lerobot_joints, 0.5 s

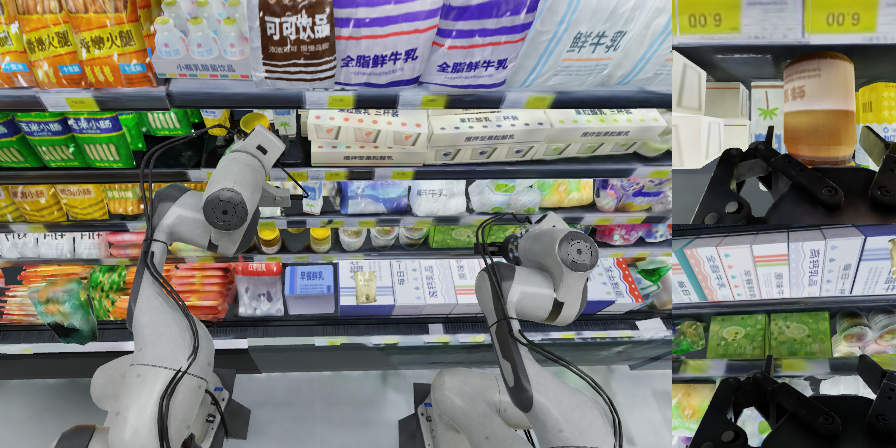R joints -4 -63 -6 -161 -4 127 -9, 350 -425 605, 48 -1 -88, -3 100 -2, 87. L joints 20 -50 -37 -137 -8 156 -23, 488 184 828, 90 8 -42, -9 100 0, 88. Camera -134 -28 1462, 52 2 -85, 7 -100 2
{"right_j1.pos": -3.9, "right_j2.pos": -62.7, "right_j3.pos": -6.1, "right_j4.pos": -161.3, "right_j5.pos": -3.8, "right_j6.pos": 127.5, "right_j7.pos": -9.4, "right_grip.pos": 99, "left_j1.pos": 19.7, "left_j2.pos": -50.5, "left_j3.pos": -36.7, "left_j4.pos": -136.6, "left_j5.pos": -7.9, "left_j6.pos": 156.1, "left_j7.pos": -23.2, "left_grip.pos": 100}

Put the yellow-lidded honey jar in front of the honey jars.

{"right_j1.pos": -3.9, "right_j2.pos": -62.7, "right_j3.pos": -6.1, "right_j4.pos": -161.3, "right_j5.pos": -3.8, "right_j6.pos": 127.5, "right_j7.pos": -9.4, "right_grip.pos": 99, "left_j1.pos": 19.7, "left_j2.pos": -50.6, "left_j3.pos": -36.7, "left_j4.pos": -136.6, "left_j5.pos": -7.9, "left_j6.pos": 156.1, "left_j7.pos": -23.2, "left_grip.pos": 33}
